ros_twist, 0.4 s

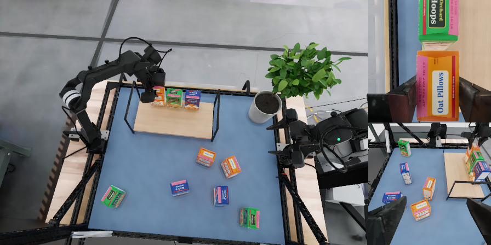R -22 -264 344, 1 81 -59, 100 -2 0, 80. L 252 184 150, -1 -34 -94, -100 2 0, 40. Camera -269 26 1016, 39 2 -92, 7 -100 2

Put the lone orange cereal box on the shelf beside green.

right_twist: {linear: {x: 0.000, y: 0.000, z: 0.000}, angular: {x: 0.00, y: 0.00, z: 0.00}}
right_gripper: {position: 0.080}
left_twist: {linear: {x: 0.000, y: 0.001, z: -0.009}, angular: {x: 0.00, y: 0.00, z: -0.01}}
left_gripper: {position: 0.053}
